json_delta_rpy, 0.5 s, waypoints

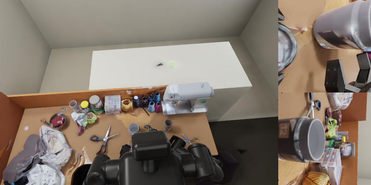R 316 31 73, 48 84 -25, 87 -49 0, 106. L 213 103 15, 65 -41 -64, -53 -85 0, 85. Camera -94 38 1325, 53 -2 -85, -8 -100 -2

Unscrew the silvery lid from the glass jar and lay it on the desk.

{"right": {"position": {"x": -0.1, "y": 0.0, "z": 0.0}}, "left": {"position": {"x": -0.6, "y": -0.8, "z": 0.0}, "rotation": {"roll": -0.1, "pitch": 0.0, "yaw": -0.1}, "grip": 0.94}}
